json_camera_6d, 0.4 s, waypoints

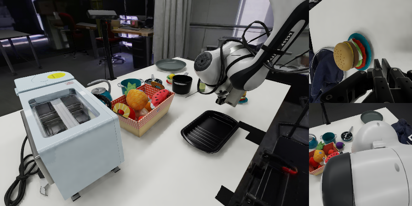R 371 -25 770, 62 33 71, -53 85 6, 9. Camera 444, 0 -85 -53
{"arm": {"position": [0.371, -0.025, 0.770], "rotation": [0.581, 0.412, -0.702, -0.527, 0.848, 0.061], "gripper": 0.009}}

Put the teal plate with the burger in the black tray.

{"arm": {"position": [0.371, -0.033, 0.782], "rotation": [0.571, 0.433, -0.698, -0.517, 0.849, 0.104], "gripper": 0.010}}
